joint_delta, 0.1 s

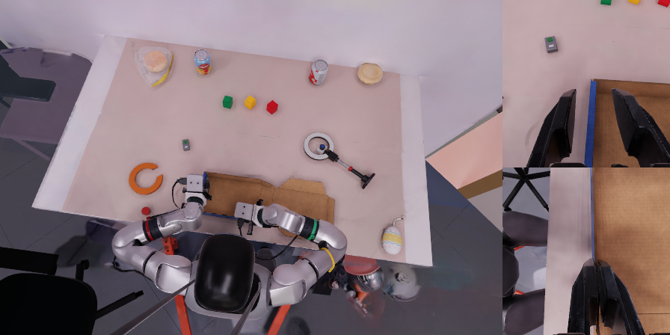R joints -58 -54 53 -36 55 57 23, 205 -2 43, 4 64 -77, 100 -5 1, 3. L joints -33 67 -41 -43 -93 14 71, 311 147 92, 86 5 -51, 5 -100 0, 35. Camera 2 -39 1057, 36 2 -93, 10 -99 2

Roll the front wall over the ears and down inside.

R512550462479588577376497 L496503507502492502499501
